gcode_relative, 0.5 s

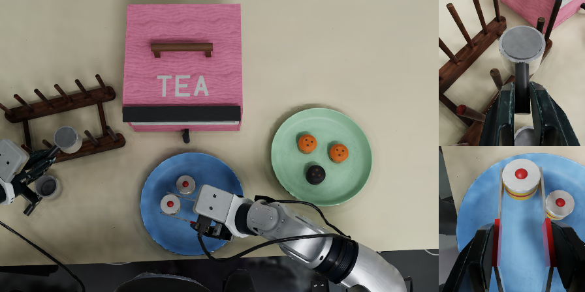R 212 -13 70, 18 71 -68, 96 -27 -3, 43. L 296 256 95, 62 -50 -60, -63 -78 0, 12. Camera 93 -53 930, 27 1 -96, 4 -100 0

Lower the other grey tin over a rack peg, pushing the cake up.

T1 G91 G1 X1.0 Y3.9 Z-35.2 A0.2 B0.0 C0.0 S38.3
T2 G91 G1 X0.0 Y0.0 Z0.0 A0.0 B0.0 C0.0 S0.0
